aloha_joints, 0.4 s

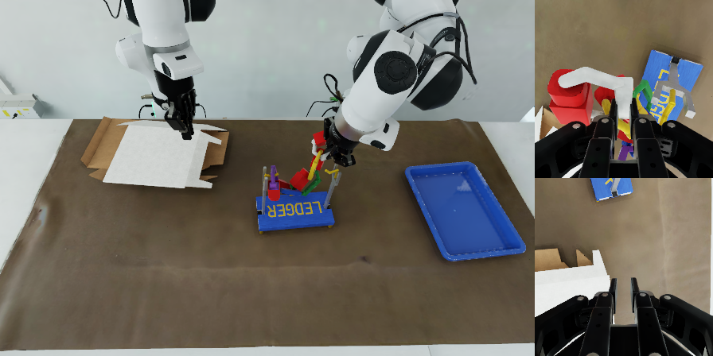R joints 25 -13 -4 -113 -4 113 -56, 511 -213 317, 22 4 -98, 96 -17 21, 18. L joints -7 18 -25 -80 -5 83 -137, 519 141 248, -30 -9 -95, 90 32 -31, 14. Camera 1041 -46 876, -58 3 -82, 2 100 2
[-0.120, 0.309, -0.437, -1.393, -0.083, 1.452, -2.389, 0.16, 0.441, -0.234, -0.068, -1.969, -0.074, 1.969, -0.980, 0.21]

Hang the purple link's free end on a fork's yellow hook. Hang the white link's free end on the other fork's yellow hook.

[-0.286, 0.483, -0.435, -1.128, 0.184, 1.341, -2.426, 0.00, 0.377, -0.107, -0.135, -1.768, -0.013, 1.747, -0.949, 0.21]
